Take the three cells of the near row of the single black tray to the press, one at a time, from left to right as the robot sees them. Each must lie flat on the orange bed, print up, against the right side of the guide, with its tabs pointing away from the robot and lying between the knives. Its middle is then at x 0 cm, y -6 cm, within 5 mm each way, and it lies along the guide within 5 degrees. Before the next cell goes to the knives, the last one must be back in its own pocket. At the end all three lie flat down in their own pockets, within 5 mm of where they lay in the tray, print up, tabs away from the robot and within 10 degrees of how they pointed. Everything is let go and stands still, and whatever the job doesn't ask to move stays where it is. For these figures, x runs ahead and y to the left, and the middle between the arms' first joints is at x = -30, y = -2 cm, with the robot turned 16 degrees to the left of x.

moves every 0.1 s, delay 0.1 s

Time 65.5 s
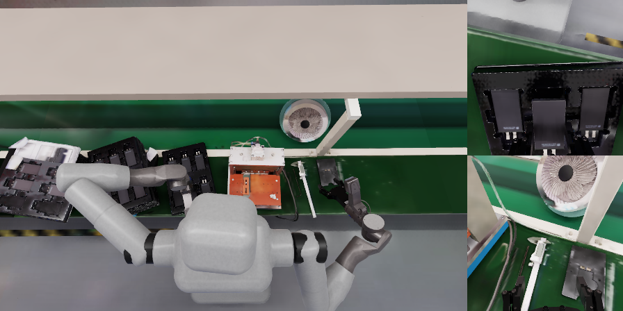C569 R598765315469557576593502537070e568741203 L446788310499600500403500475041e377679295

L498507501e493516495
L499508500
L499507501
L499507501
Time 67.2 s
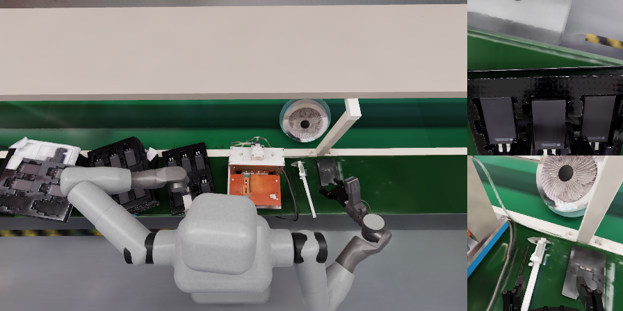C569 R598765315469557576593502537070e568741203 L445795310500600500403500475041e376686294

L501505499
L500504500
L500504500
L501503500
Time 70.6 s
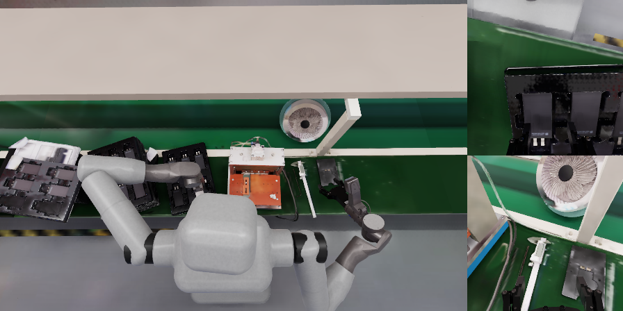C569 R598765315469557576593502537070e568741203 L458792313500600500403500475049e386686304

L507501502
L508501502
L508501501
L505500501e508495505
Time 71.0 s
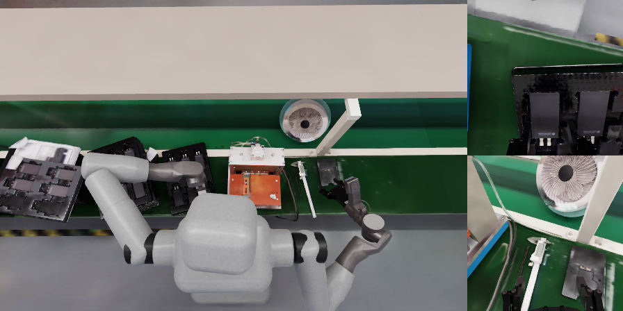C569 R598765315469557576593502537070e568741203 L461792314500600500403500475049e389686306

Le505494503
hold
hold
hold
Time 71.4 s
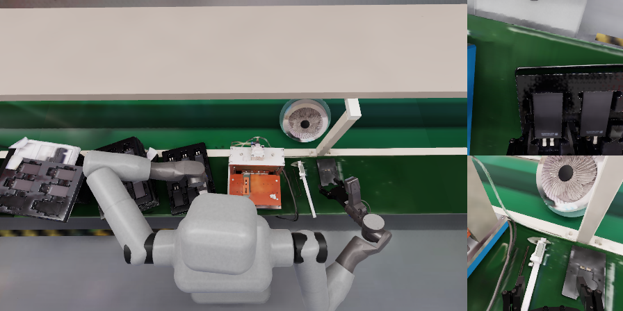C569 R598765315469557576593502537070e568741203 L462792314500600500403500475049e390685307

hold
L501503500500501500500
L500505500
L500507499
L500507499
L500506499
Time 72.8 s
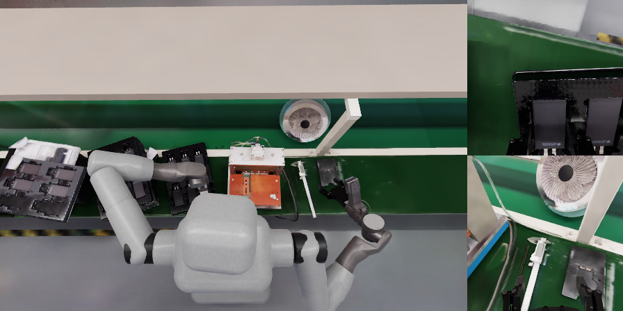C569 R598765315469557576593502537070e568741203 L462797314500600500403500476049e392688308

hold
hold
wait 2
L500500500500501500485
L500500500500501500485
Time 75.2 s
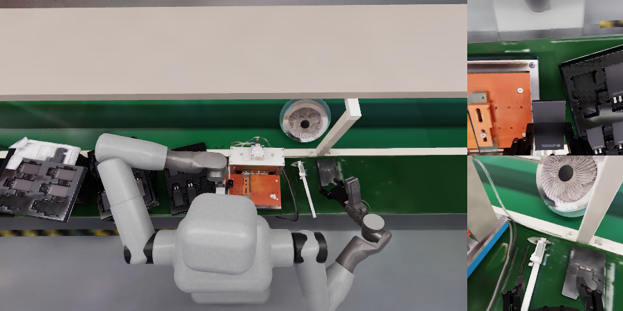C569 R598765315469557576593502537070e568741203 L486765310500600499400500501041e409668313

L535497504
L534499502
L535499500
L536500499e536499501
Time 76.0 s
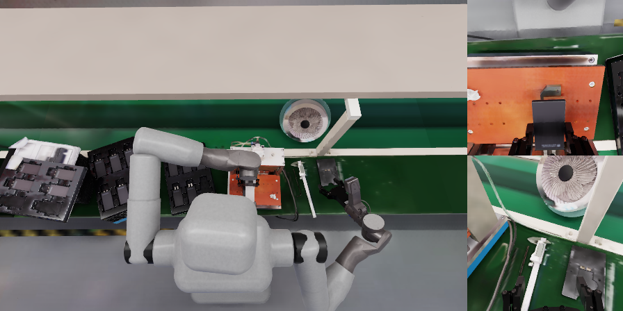C569 R598765315469557576593502537070e568741203 L512764311499600500400499502041e436665316

L516500499
L512503500
L512505501
L512506500
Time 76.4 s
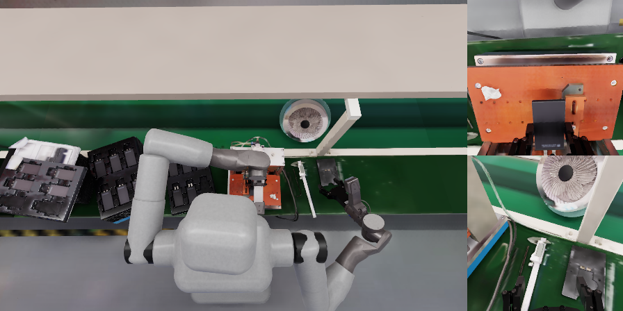C569 R598765315469557576593502537070e568741203 L519764311500600500400500502041e443666315

L509506501
L506504500
L504505501
L502506501
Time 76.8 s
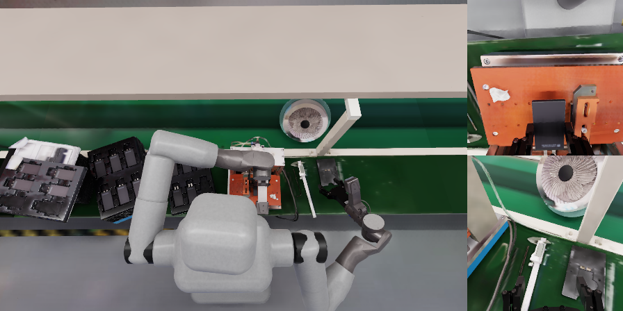C569 R598765315469557576593502537070e568741203 L522766312500600500400500502041e446669315

L502507500
L502507500
L502505500
L501502499
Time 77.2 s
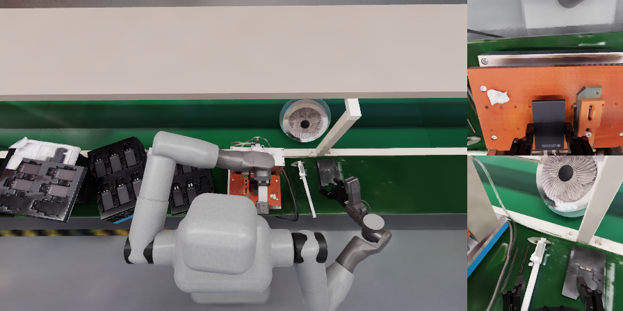C569 R598765315469557576593502537070e568741203 L523769312499600500400499502041e447672316

hold
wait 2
L501501502
L501503505
L501503504
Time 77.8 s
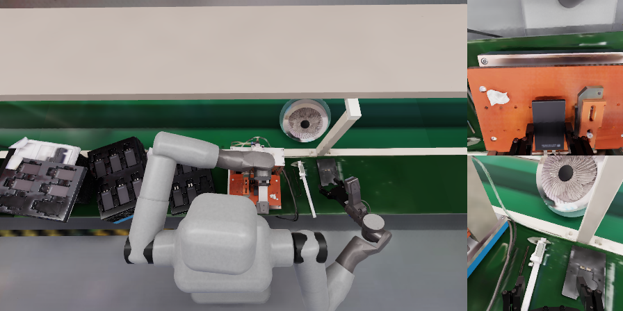C569 R598765315469557576593502537070e568741203 L523770313499600500400499502041e447673317

L500503505
L500503506
L500502505
L499501504
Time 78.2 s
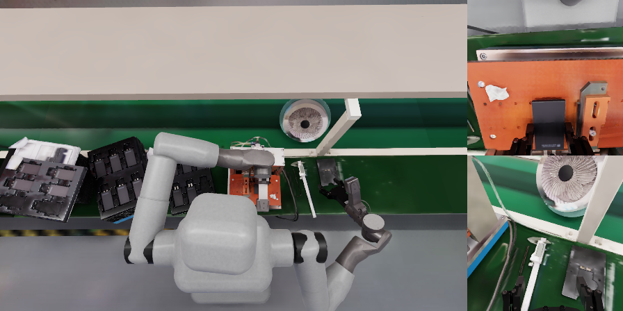C569 R598765315469557576593502537070e568741203 L524771315500600500400500502041e447675317

L499501506
L499501505
L499502503
L499502501
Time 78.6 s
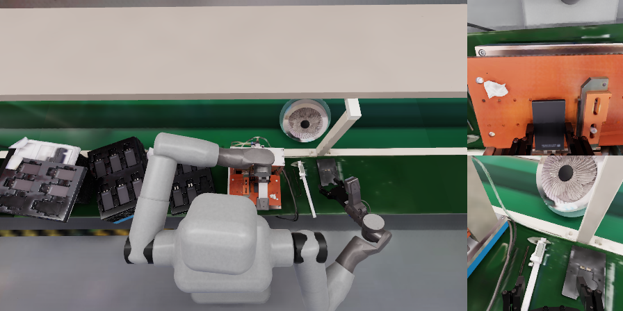C569 R598765315469557576593502537070e568741203 L524771316500600500400500502041e447675317

L500502501
hold
L500501500
L500501500
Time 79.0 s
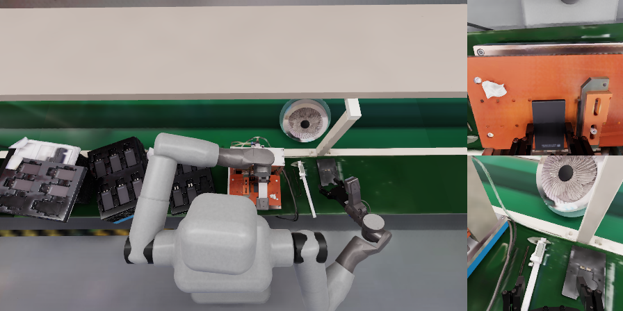C569 R598765315469557576593502537070e568741203 L523772316499600500400499502041e447676317

L500500500
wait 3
L500500500500500500514
L500500500500500500507
hold
hold
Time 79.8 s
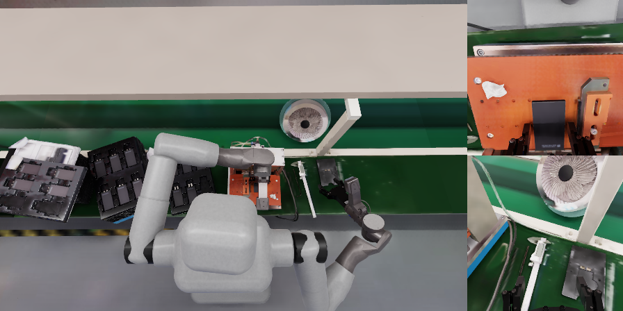C569 R598765315469557576593502537070e568741203 L523772316499600500400499502049e447676317

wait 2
L500495500
L500490500
L506492500500500499460
L512496500500500498460
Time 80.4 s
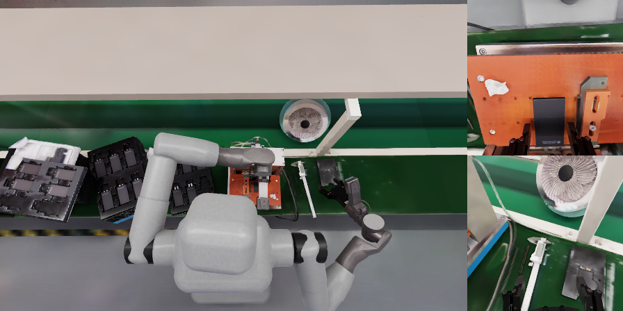C569 R598765315469557576593502537070e568741203 L524770316499600500400499502043e447676317

L516500499500500497470
L519502495499500496489
L516504495498500496500
L514505494497500497500
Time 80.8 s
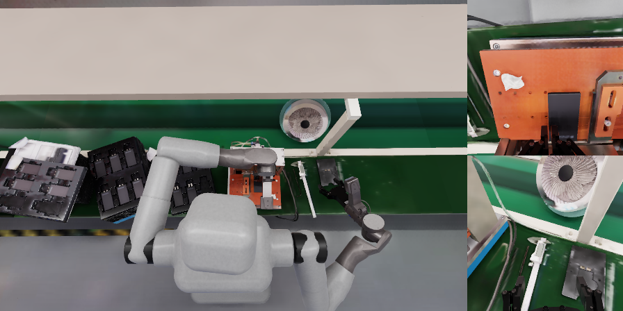C569 R598765315469557576593502537070e568741203 L529770317503600501400503502004e447685318

L508506498e500531499
L506508493
L500506497
L497505499
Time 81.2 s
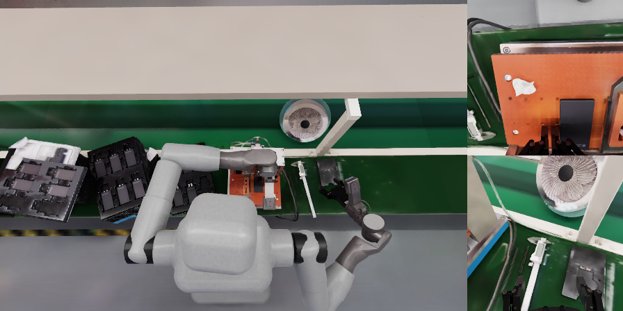C569 R598765315469557576593502537070e568741203 L532772316505600500400505502004e447695318

L493503500
L490502500e493483503
L492500500e496477502
L491499505
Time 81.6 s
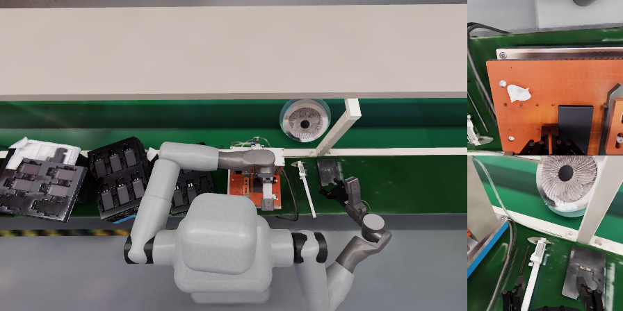C569 R598765315469557576593502537070e568741203 L530773315505600498400505502003e445693318

L491500504
L494500501e499483500
L496500500e501479499
L494500504
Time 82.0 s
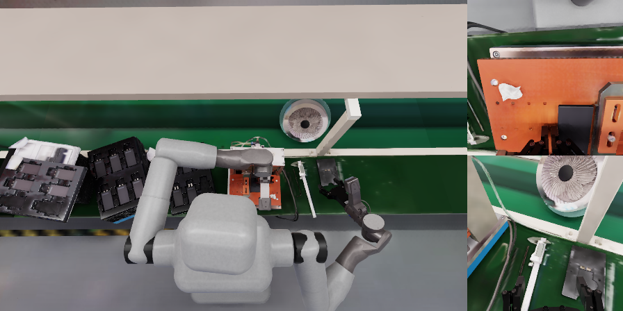C569 R598765315469557576593502537070e568741203 L528773316505600499400505502003e444687319

L496500501
L497500500
L501501500
L504501500
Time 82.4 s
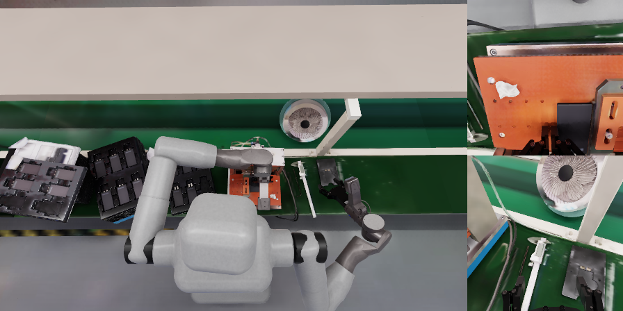C569 R598765315469557576593502537070e568741203 L527773316505600500400505503003e445684318

L503500500e507489498
Le505489498
L499500503
hold
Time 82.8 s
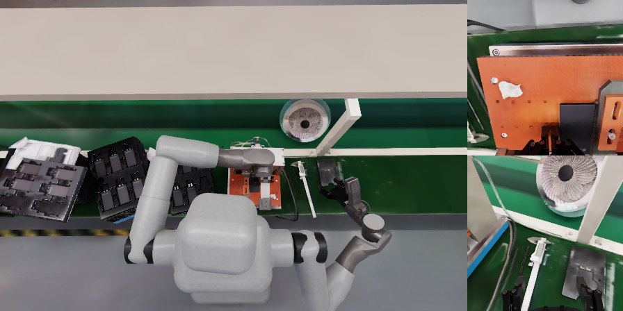C569 R598765315469557576593502537070e568741203 L528773316505600499400505502003e446682318

hold
hold
L500500493
L500500487
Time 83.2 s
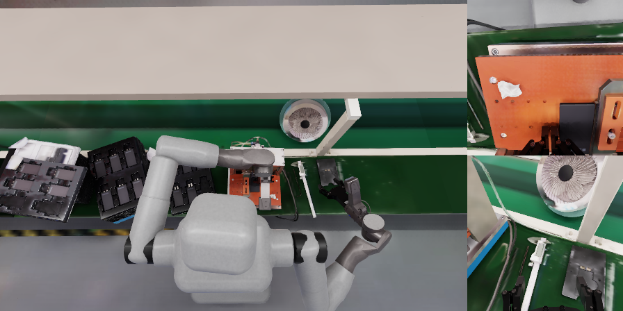C569 R598765315469557576593502537070e568741203 L528773316505600500400505502003e446682318

L499500481
L499500479
L499500483e502494499
L498500488
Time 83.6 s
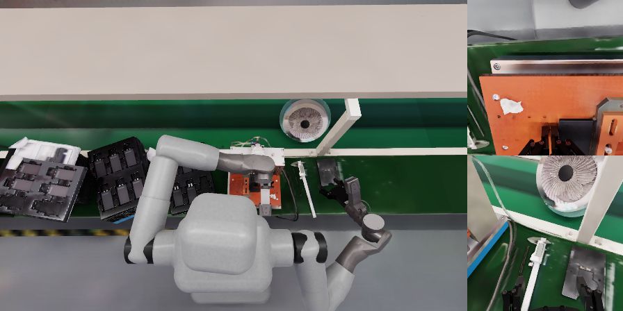C569 R598765315469557576593502537070e568741203 L528773310505600500400505502003e446682318

L495501495
L493503497
L495502500
L496501501
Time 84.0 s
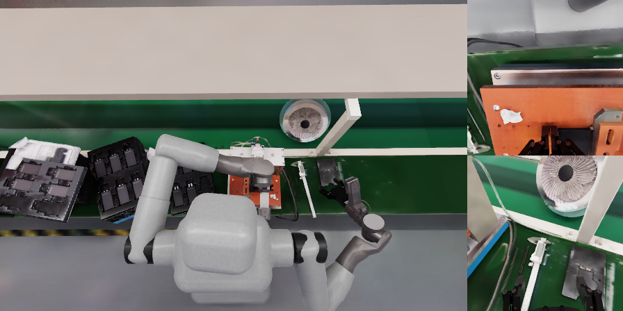C569 R598765315469557576593502537070e568741203 L527773307505600499400505503003e446680318

L497501498500504501500
L497501496501509501500
L497501495501511501500
L497501494500511501500
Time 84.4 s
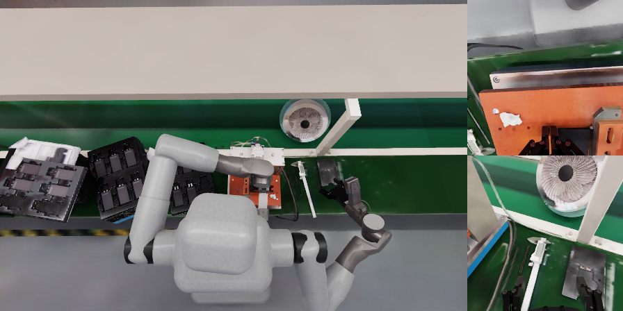C569 R598765315469557576593502537070e568741203 L527773306506600500401506510002e446680318

L496501494500511501500
L496501494500511501500
L496501494500511501500
L496501494500511501500
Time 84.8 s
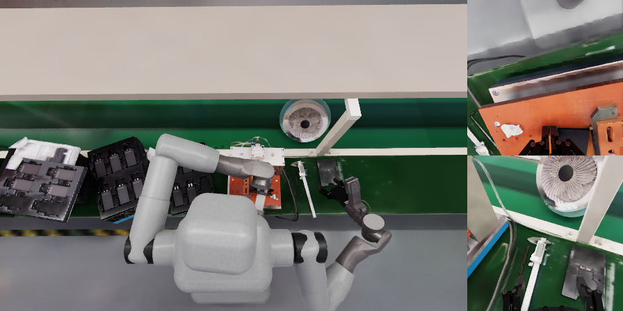C569 R598765315469557576593502537070e568741203 L527773304505600498404505526002e447679318

L496501493500512500500
L496501493500512500500
L498499494500506501500
L502497497
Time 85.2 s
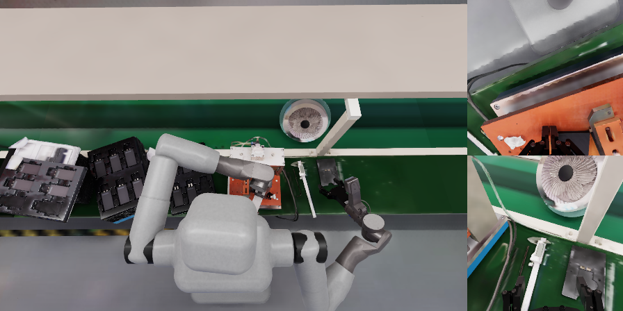C569 R598765315469557576593502537070e568741203 L526773301505600498409505540002e447680318

L503493499
L503489501
L499491510501500500540e499485498
L496495519501500501540e499483498
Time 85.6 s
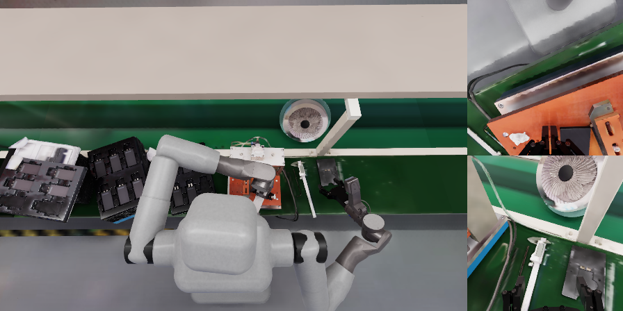C569 R598765315469557576593502537070e568741203 L527771301504600497409505541007e447681318

L494498524502500502536
L495499521502499502517
L496499516501499502506
L496499513
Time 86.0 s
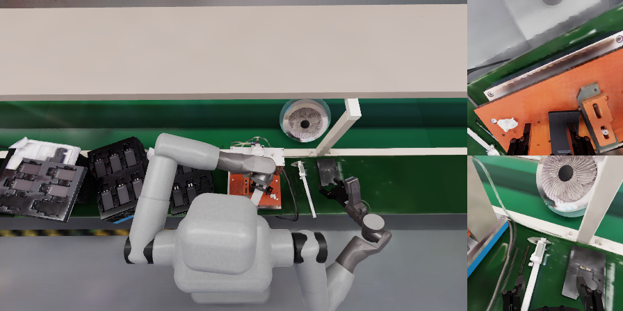C569 R598765315469557576593502537070e568741203 L525770308502600499409502542048e447677317

L497499508e500492499
L497499507e501492498
L497499509
L498500508501500501500
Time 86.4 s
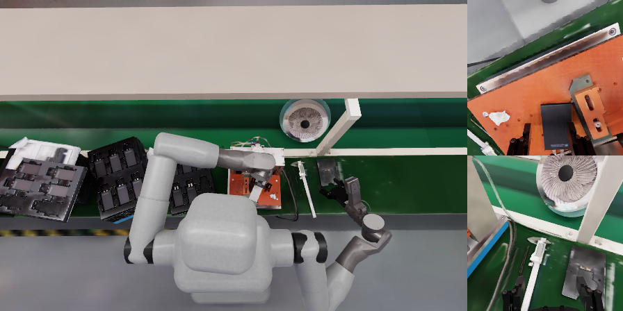C569 R598765315469557576593502537070e568741203 L524769311501600499409501541048e447675317

L497500509
L497499509
L498499506
L498500504
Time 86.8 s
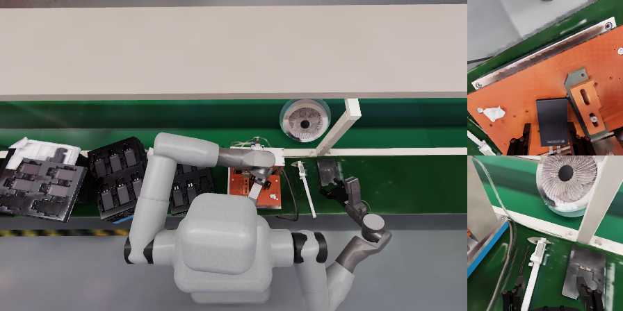C569 R598765315469557576593502537070e568741203 L524769313501600500409501542048e447675317

L498500502
L498500502
L498500502
L498500502
L499500501
hold
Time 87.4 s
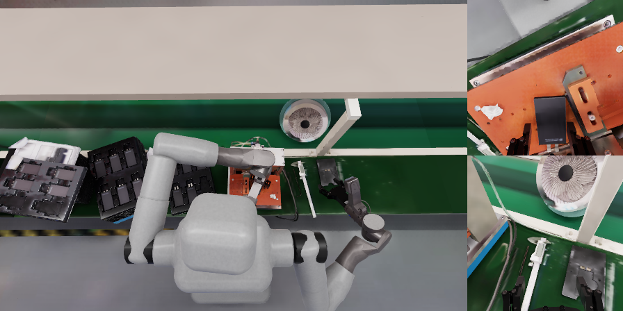C569 R598765315469557576593502537070e568741203 L524769314500600500409500541048e446675317

L499501501500497501500
L499503501500495501500
L500504500500497500500
L501505498
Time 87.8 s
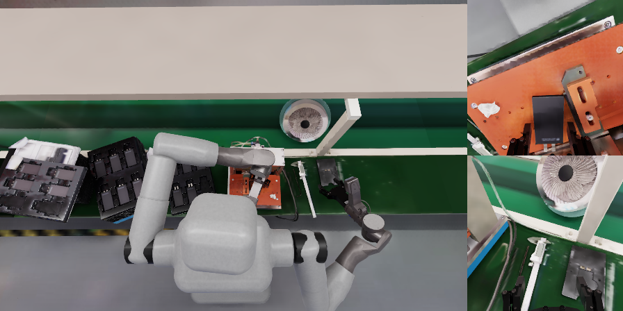C569 R598765315469557576593502537070e568741203 L523769315500600500407499537048e446675317

L501504498
L501504498
L502504498
L502504498
